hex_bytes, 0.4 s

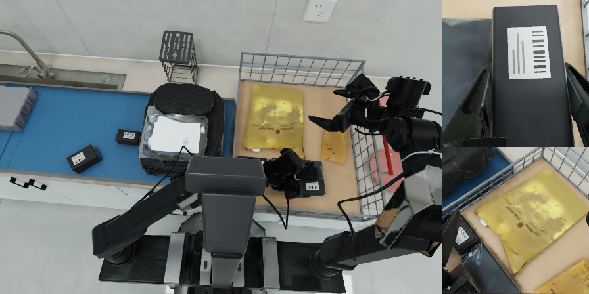R 278 586 383, -61 50 61, 71 1 70, 106. L 276 829 230, 79 61 -2, -2 0 -100, 54. Camera 936, 0 91 41, 100 0 0

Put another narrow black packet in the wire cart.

8008008008008008000006CF89396879C832832D49
